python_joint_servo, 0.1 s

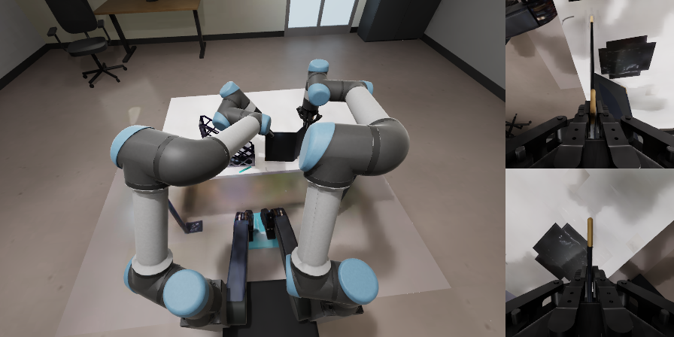R joints -191 -62 75 -103 -90 32, 695 -249 216, 0 -1 -100, -69 -73 0, 6. L joints -205 -60 83 -126 -126 -113, 648 -63 214, -8 -61 -79, 99 -12 0, 6. Camera -116 44 914, 62 -1 -78, -6 -100 -3
right.servo_j([-3.334, -1.083, 1.304, -1.792, -1.577, 0.565])
right.gripper.move(0.006)
left.servo_j([-3.579, -1.043, 1.440, -2.204, -2.193, -1.967])
left.gripper.move(0.006)

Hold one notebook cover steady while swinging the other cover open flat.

right.servo_j([-3.357, -1.116, 1.352, -1.805, -1.567, 0.745])
right.gripper.move(0.000)
left.gripper.move(0.000)
